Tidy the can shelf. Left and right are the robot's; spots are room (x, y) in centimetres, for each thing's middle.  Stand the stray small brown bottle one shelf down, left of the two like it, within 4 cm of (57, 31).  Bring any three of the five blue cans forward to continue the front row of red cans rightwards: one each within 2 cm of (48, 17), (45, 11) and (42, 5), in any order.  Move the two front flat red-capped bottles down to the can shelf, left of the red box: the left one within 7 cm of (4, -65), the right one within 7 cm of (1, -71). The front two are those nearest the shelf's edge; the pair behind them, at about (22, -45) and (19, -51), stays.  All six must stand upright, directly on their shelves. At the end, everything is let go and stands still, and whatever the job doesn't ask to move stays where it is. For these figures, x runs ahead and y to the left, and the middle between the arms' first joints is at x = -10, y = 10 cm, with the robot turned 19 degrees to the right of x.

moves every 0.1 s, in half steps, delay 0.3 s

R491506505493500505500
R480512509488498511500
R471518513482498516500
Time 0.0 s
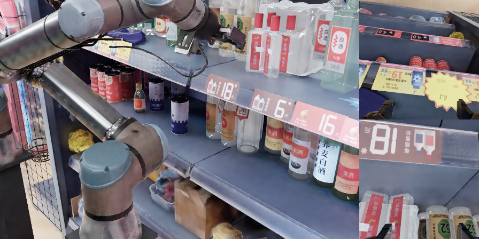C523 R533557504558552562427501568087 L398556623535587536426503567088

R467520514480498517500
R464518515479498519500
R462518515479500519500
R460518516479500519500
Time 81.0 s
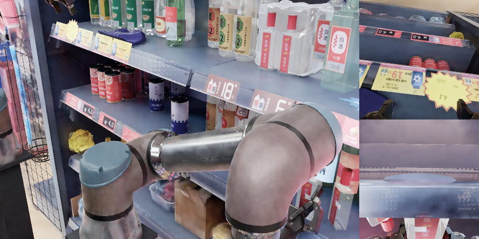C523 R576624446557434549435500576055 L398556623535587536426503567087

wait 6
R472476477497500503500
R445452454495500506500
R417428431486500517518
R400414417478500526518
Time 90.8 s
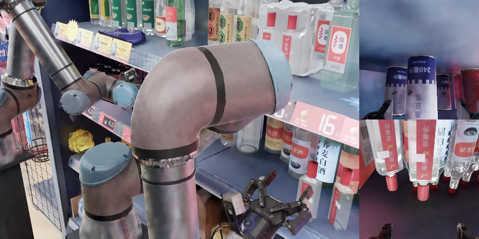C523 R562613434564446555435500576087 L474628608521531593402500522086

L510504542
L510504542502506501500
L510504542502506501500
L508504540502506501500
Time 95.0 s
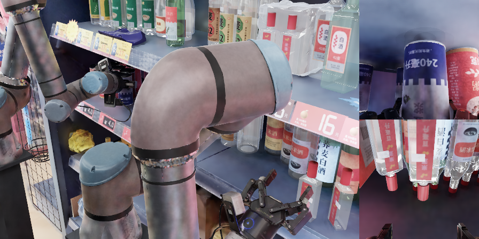C523 R562613434564446555435500576087 L445627634522531592403500523060

hold
hold
hold
hold
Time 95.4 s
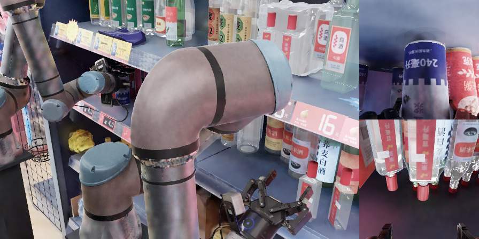C523 R562613434564446555435500576087 L443627635522531592403500523060

hold
L505510507
L506518515
L507520516
L506522515
L504518514
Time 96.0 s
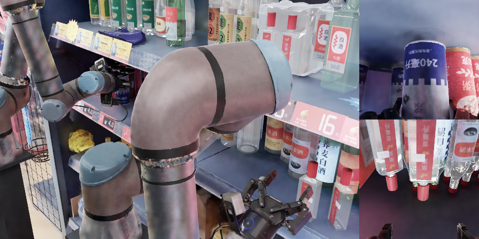C523 R562613434564446555435500576087 L443627635522531593403500523060

L502514510500500500514
L502510507500500500513
L502506504500500500513
L502504501500500500513
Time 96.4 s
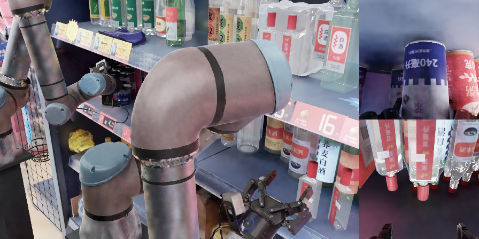C523 R562613434564446555435500576087 L443629637522531593403500523060

L502502501500500500513
hold
hold
hold
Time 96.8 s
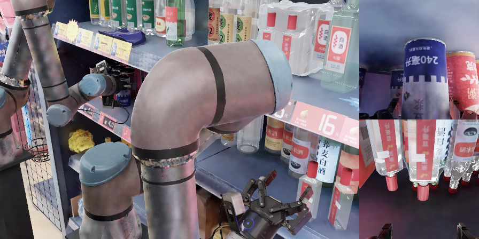C523 R562613434564446555435500576087 L443630637522531593403500523073

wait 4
L492474460
L487456432
L481450422
L484458438
L486472460
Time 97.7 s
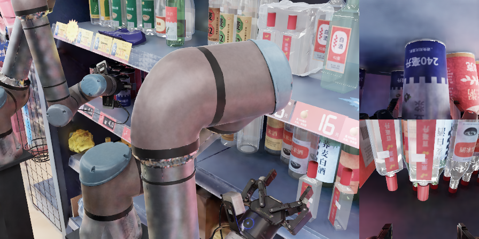C523 R562613434564446555435500576087 L443629636521531593403500523073

L489484478
L493492489
L497496495
L500498497
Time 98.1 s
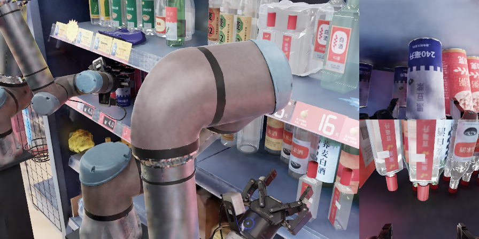C523 R562613434564446555435500576087 L442624629521531593403500523073

hold
hold
hold
hold
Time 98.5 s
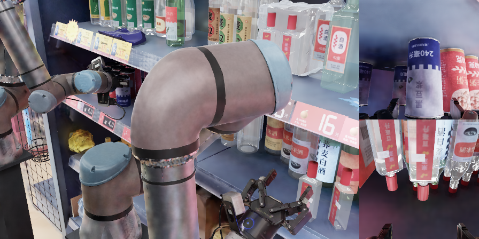C523 R562613434564446555435500576087 L441624628521531593403500523073

L525510476502506501500
L570528431503520500500
L592538405503526500500
L583532416503524500500
L560524438502518501500
L534514463502510501500
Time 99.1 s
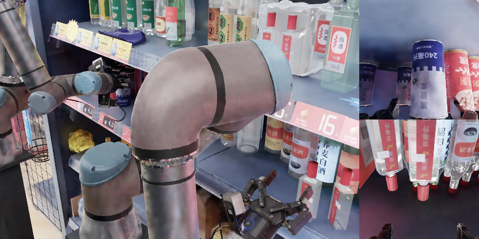C523 R562613434564446555435500576087 L444625625524531592403500525073

L517508483
L508504491
L504502495
hold
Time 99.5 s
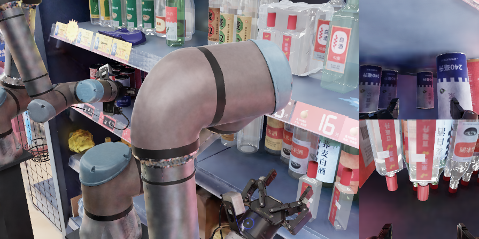C523 R562613434564446555435500576087 L452628616532530590406500533073

hold
hold
hold
hold
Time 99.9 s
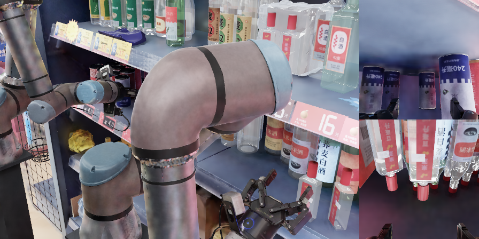C523 R562613434564446555435500576087 L453628615532530590406499534073

L512498502
L544498503
L590496507497496500500
L639498517
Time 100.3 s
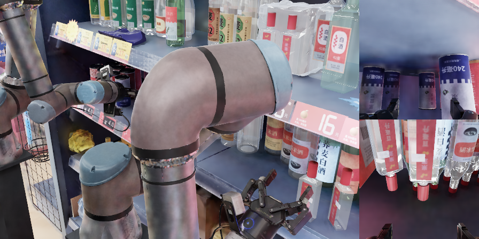C523 R562613434564446555435500576087 L453628615532530590406499534073

L679498529497494500500
L700500544497494500500
L701504555497494500500
L680506562
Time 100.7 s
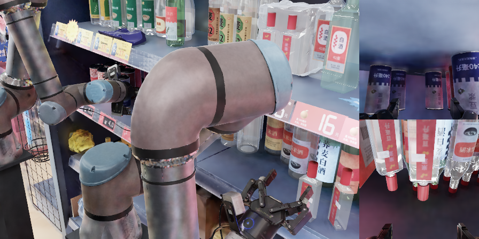C523 R562613434564446555435500576087 L462628616531530590406500533073

L640508554
L593506541
L554504526
L527504515
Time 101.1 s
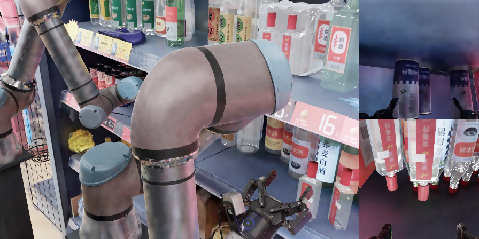C523 R562613434564446555435500576087 L486628621529531590405500531073

L512502507
L505502504
hold
hold
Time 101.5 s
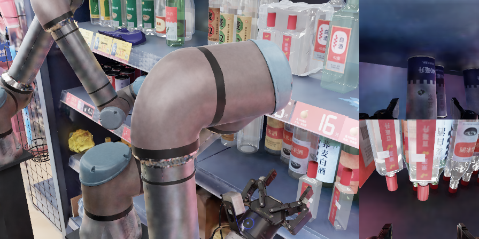C523 R562613434564446555435500576087 L494628625529531591405500530073

hold
hold
hold
L504502511501500498509
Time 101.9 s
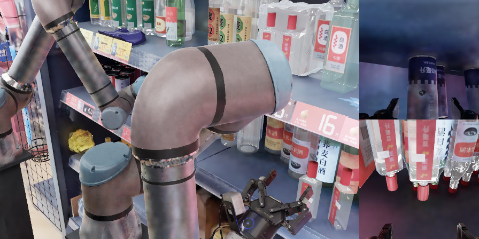C523 R562613434564446555435500576087 L495628626529531590405500530073

L508502522501500498509
L512504533501500498509
L514504540500500500509
L514504543500500500505
L514504546
L514504540
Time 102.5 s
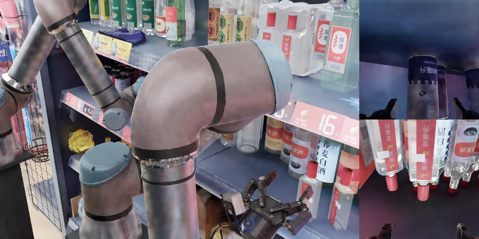C523 R562613434564446555435500576087 L496629628529531591405500530079

L514504540
L514504540
L512504539
L512504539
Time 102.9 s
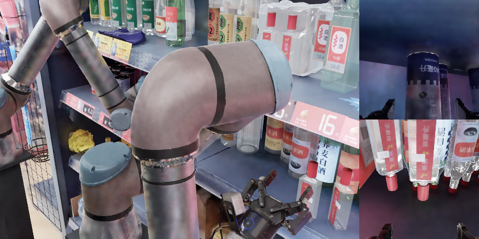C523 R562613434564446555435500576087 L497629633529531591405500530082

L512504536
L510502532
L510502529
L510502526
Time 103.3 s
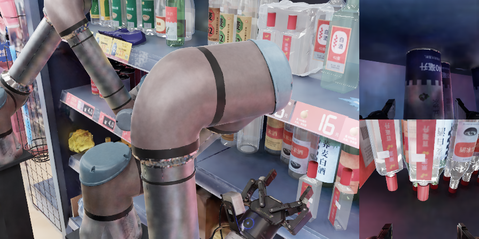C523 R562613434564446555435500576087 L499630638529531591405500530082

L508502525
L506502518
L506502515
L504502514
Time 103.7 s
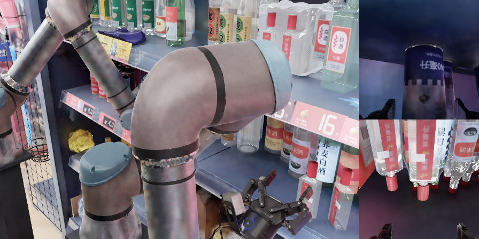C523 R562613434564446555435500576087 L500630641529531591405500530082

L502500510500500500460
L502500507500500500460
L502500504500500500460
hold
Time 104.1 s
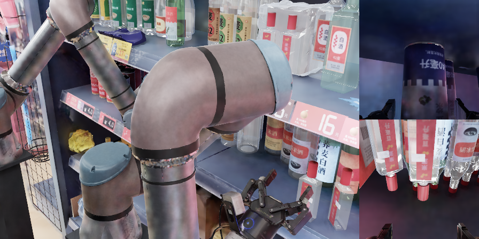C523 R562613434564446555435500576087 L501630643529531591405500530082

L502498501500500500460
L500498500500498500460
L500482500500498500460
L500464500500498500460
